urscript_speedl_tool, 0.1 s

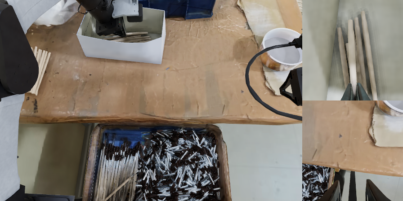R 287 407 198, -6 94 33, 99 1 16, 30. L -98 513 446, 38 92 10, 6 8 -99, 6. Camera 553, -2 92 39, 100 2 0

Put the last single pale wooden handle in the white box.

speedl(in_tool([0.000, 0.000, 0.000, 0.00, 0.00, 0.00]), a=5) # right
rq_move(176) # right
speedl(in_tool([0.000, 0.000, 0.000, 0.00, 0.00, 0.00]), a=5) # left
rq_move(255) # left
